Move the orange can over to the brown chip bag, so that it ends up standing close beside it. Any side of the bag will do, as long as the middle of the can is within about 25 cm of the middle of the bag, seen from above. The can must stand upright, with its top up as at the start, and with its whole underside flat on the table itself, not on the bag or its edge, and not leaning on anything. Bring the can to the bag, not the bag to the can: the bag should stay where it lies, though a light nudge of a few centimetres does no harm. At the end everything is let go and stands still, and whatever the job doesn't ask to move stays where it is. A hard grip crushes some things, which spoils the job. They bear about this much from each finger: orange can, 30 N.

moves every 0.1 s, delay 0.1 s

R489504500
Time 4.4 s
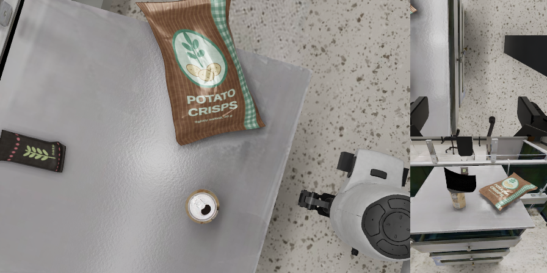C586 R558750239504600501596497474085e667662206

R477509499
R459517498
R451520498500500501500
R447523498
R448524498499500501500
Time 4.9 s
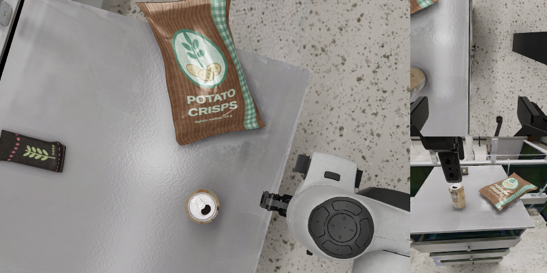C586 R541757238503600501597498474085e650657211

R447526498
R448528499499501501500
R451531499
R453533498500500502500
R459532499
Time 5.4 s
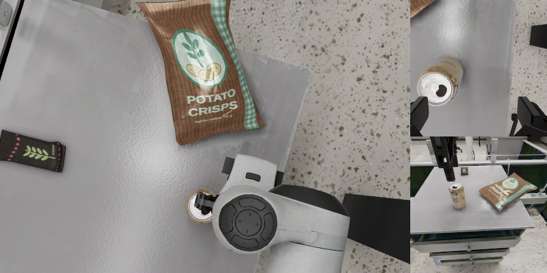C586 R515773237501600499596499474085e620657218

R467529500
R479520500
R486514500
R494506500
R498501501
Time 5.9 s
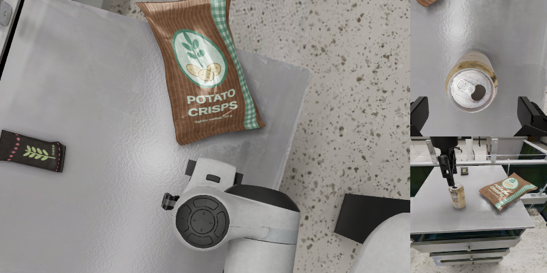C586 R502785236500600499597500474085e604662222

R499499501
hold
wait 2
R500510502
R501520503
R500532503
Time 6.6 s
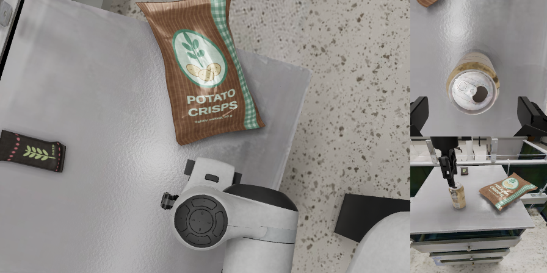C586 R502787237500600500596500474085e602662222

R499534502
R499519501
R499508500
R499504500
R500507500
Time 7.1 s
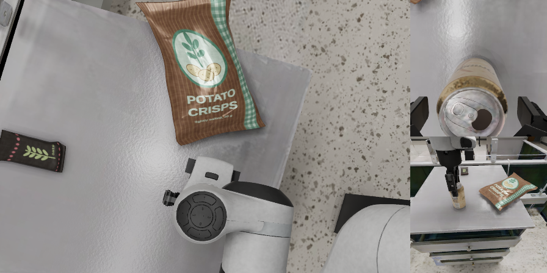C586 R502798237500600500597500474085e596666224

R500506500
R500502500500500500478
R500501500500500500478
R500500500500500500481
R500500500500500500490
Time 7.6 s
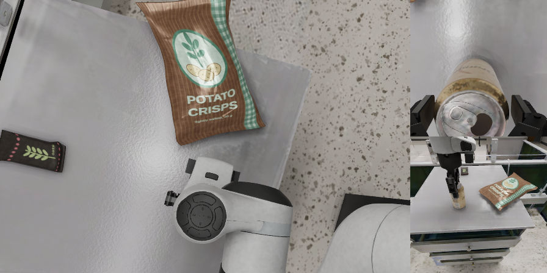C586 R502799237500600500597500474069e595666224

R500493500
R500487500
R500475500
R500469500
R501480499
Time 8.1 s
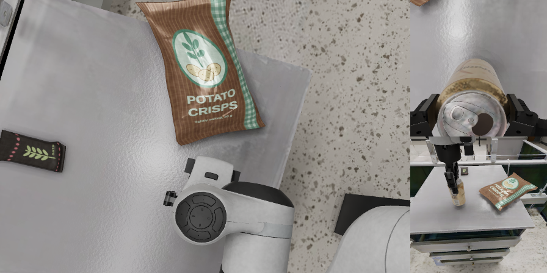C586 R502792238500600500596500474063e598665223

R501495499
R500505499
R499503499
hold
hold
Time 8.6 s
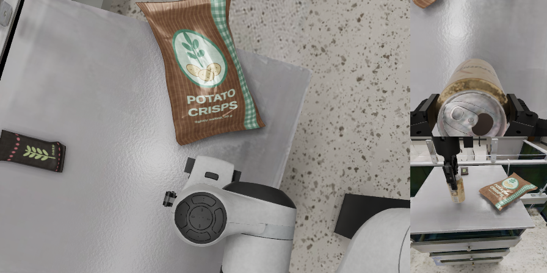C586 R502789238500600500596500474063e600663223

hold
hold
R489499507
R478498514
R464498526
R458499532
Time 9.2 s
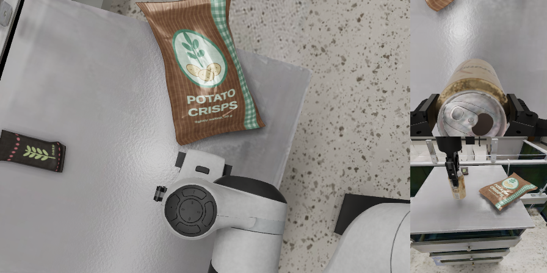C586 R496788241500600500596500474063e597666224

R456498539
R458499541
R465501546
R469503549
R479507549
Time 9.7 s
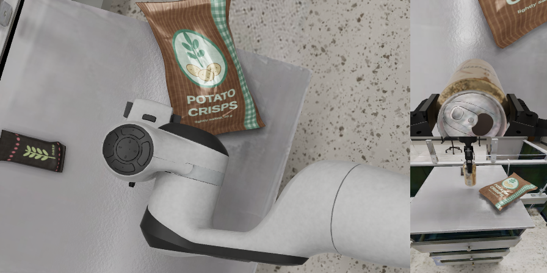C586 R476788263500600500596500474063e582677233

R486510546
R495514531
R498515519
R499515506
R498514503
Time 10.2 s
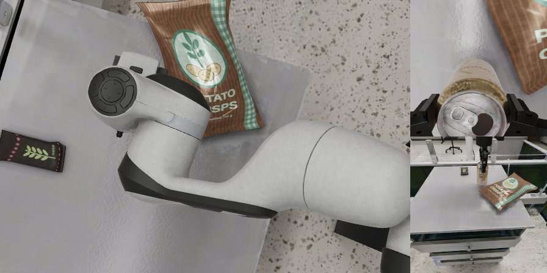C586 R471794280500600499597499474063e575687240

R499512501
R499510501
R499507501
R499506501
R499503501
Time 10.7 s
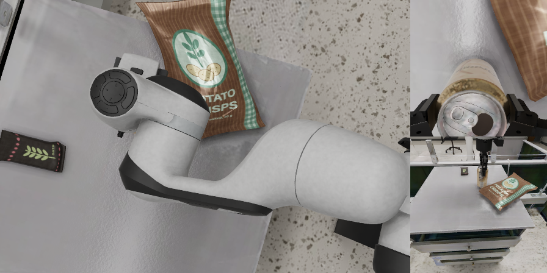C586 R471799280500600499597499474063e574689241

R499502501
hold
hold
hold
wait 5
R501500500500500500522
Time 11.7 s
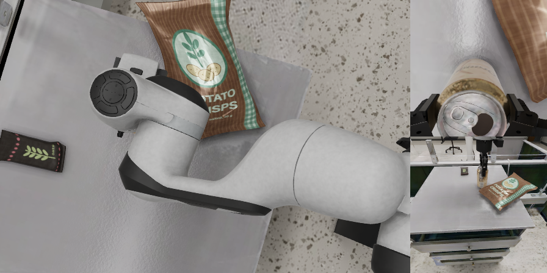C586 R471800280500600499597500474063e573690241

R501499500500500500522
R500497500500500500519
R500494500500500500511
R501482500
R502471499
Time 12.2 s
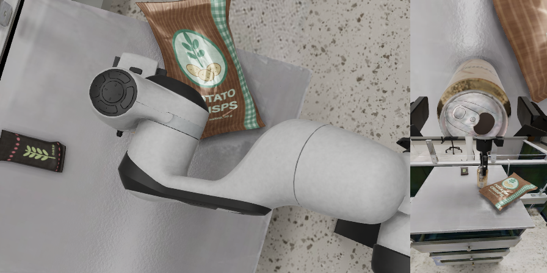C586 R470798281500600500597500474085e574689241

R502458499
R501455499
R501464499
R501474499
R502490499
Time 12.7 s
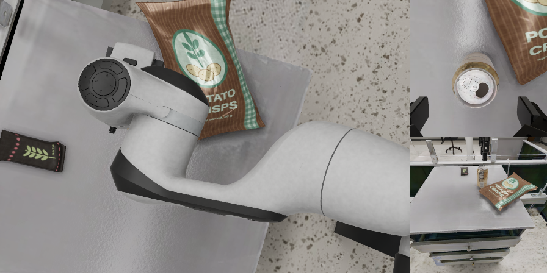C586 R470779281500600500597500474085e578683239

R501497499
hold
hold
hold
hold
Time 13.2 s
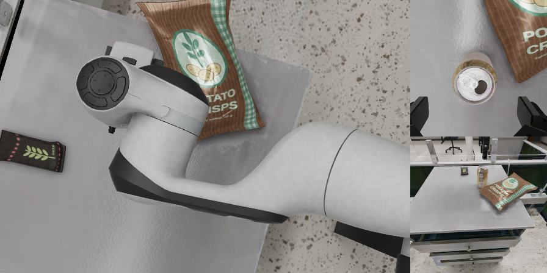C586 R471777281500600500597499474085e579683239

hold
hold
hold
hold
hold
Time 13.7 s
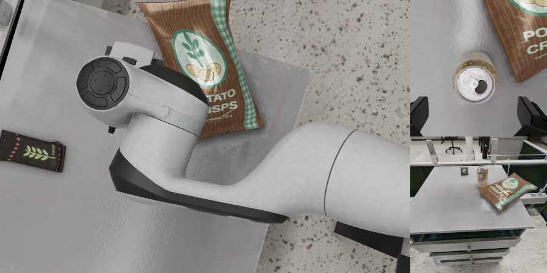C586 R471777280500600500597500474085e579683239

hold
hold
hold
hold
hold
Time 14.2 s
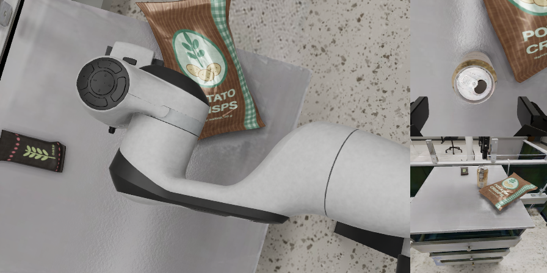C586 R471777280500600500597499474085e579683239

done
